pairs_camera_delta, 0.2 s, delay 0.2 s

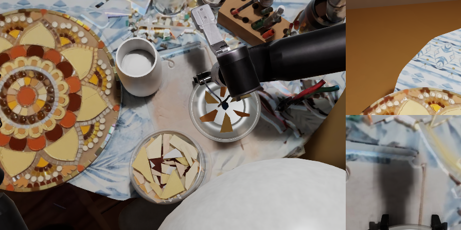R 93 -100 1034, -10 -9 99, 93 -37 6, 52. L -403 -71 864, -34 -62 71, 90 -43 6, 69. Camera 1019, 0 -16 -99

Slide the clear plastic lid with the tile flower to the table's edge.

R: position x=+4 y=+6 z=+1 rotation rx=-0.2 ry=+0.3 rz=+0.0 grip=+1
